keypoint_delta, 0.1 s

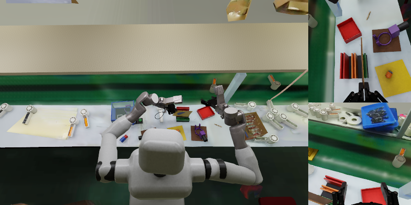R 355 971 617, -22 57 79, 96 -1 28, 70. L 148 1041 570, 67 74 9, -3 15 -99, 2. Camera 1234, 0 85 52, 100 0 0

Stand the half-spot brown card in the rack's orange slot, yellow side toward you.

L513500526500501496500504488
